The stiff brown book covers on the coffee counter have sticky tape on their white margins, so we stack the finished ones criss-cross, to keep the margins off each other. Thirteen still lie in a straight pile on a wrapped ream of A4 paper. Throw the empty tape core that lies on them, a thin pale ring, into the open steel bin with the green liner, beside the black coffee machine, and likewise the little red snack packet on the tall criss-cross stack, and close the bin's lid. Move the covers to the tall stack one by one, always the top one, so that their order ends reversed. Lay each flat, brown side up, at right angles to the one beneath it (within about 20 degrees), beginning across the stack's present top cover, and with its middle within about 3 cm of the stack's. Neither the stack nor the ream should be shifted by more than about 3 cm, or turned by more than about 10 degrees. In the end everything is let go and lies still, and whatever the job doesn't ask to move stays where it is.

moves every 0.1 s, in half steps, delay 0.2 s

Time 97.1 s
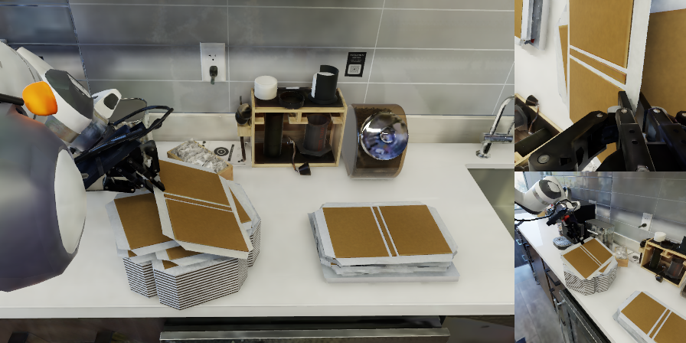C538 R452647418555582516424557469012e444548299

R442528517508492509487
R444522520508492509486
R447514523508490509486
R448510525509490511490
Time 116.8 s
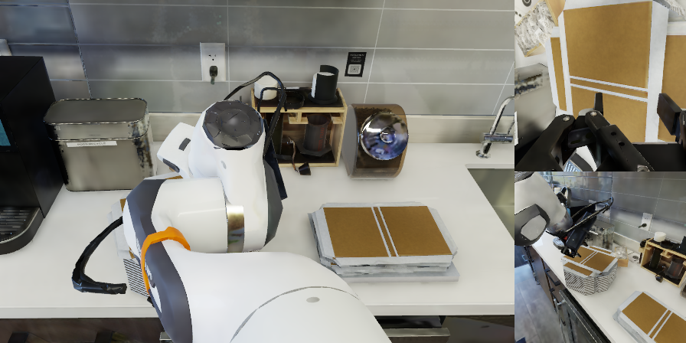C538 R481639406484582555524557422056e501572255

R684526625490538498500
R686528627492538496500
R686532624492538496500
R685536620492536496500
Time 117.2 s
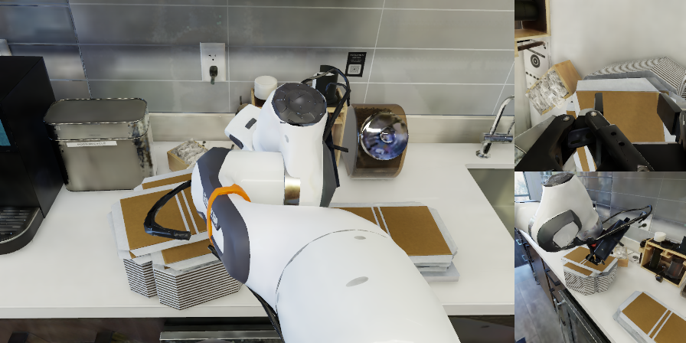C538 R507642421492583555508555417056e504571270

R681544615492536496500
R678554612493534498500
R673566609493532501500
R669580607493530504500
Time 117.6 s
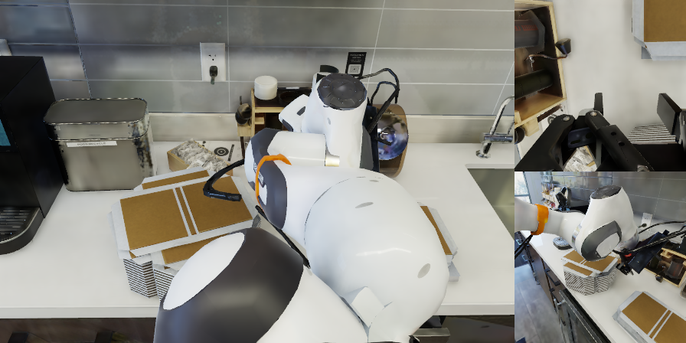C538 R534648439504584554494554416056e507575291

R660594599492528506500
R650606594492526509500
R613614567492520509500
R580618543492514509500e500614591
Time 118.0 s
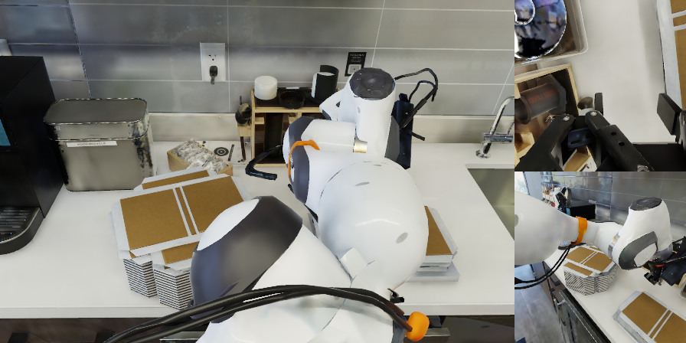C538 R558654454514584552482553417056e509586309

R545612517494506508500
R523600499492502506500
R509578492494498505500
R504564492495496504500
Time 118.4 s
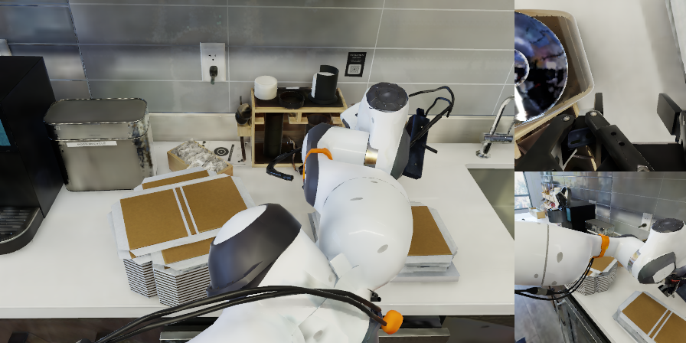C538 R570666461517585549474552419056e510600322

R501550492495496504500
R499544493495496504500
R499540493495496504500
R496538493495496504500
